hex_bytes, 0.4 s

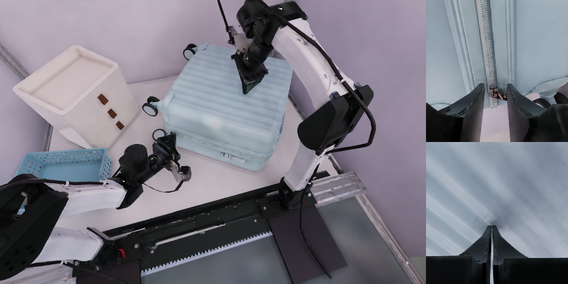R 108 456 497, -20 93 32, 89 3 46, 0. L -136 591 384, 62 25 75, -15 97 -20, 21. Camera 720, 0 85 53, 100 0 0

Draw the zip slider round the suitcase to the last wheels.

7FF8087FF80B803804FFF7F57F9825800800800C08
